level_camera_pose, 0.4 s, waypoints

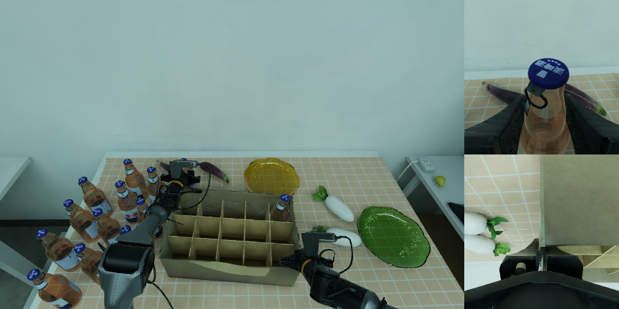R 216 757 323, 3 77 63, -100 0 5, 4. L -178 738 649, 7 37 93, 100 -1 -7, 43. Camera 905, 1 71 71, 100 -1 0
R554689331503577563400500505004 L456685412507537593600499493043

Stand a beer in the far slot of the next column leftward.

R554689331504577563400501505000 L456683412507536593600500493000
